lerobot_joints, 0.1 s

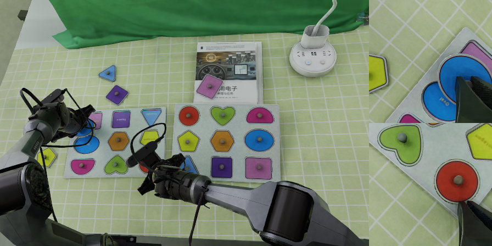R joints 71 128 -93 -23 36 43, 222 180 19, 34 32 -88, 68 -73 0, 4. L joints 18 97 -56 10 32 -32, 344 430 47, 28 18 -94, 67 -74 5, 12. Camera 1 -5 837, 41 13 -90, 6 -99 -12
{"right_j1.pos": 70.7, "right_j2.pos": 128.3, "right_j3.pos": -93.0, "right_j4.pos": -22.6, "right_j5.pos": 36.1, "right_j6.pos": 42.9, "right_grip.pos": 4, "left_j1.pos": 17.8, "left_j2.pos": 97.5, "left_j3.pos": -56.1, "left_j4.pos": 10.2, "left_j5.pos": 32.3, "left_j6.pos": -31.7, "left_grip.pos": 12}

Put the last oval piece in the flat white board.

{"right_j1.pos": 70.7, "right_j2.pos": 128.8, "right_j3.pos": -93.4, "right_j4.pos": -22.0, "right_j5.pos": 37.2, "right_j6.pos": 42.5, "right_grip.pos": 4, "left_j1.pos": 17.7, "left_j2.pos": 91.5, "left_j3.pos": -44.5, "left_j4.pos": 14.8, "left_j5.pos": 25.8, "left_j6.pos": -41.3, "left_grip.pos": 8}
